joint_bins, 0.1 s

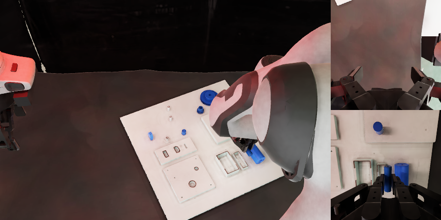R joints -5 0 -2 -157 2 157 -77, 392 -299 76, 0 2 -100, 38 -92 -2, 13. L joints 1 -40 1 -155 -1 113 44, 324 256 289, -3 -3 -100, -100 -5 3, 85. Camera -128 -50 961, 59 -2 -81, -4 -100 0

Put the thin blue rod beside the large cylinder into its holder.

128 134 128 128 129 134 127 1 128 128 128 128 128 128 128 255
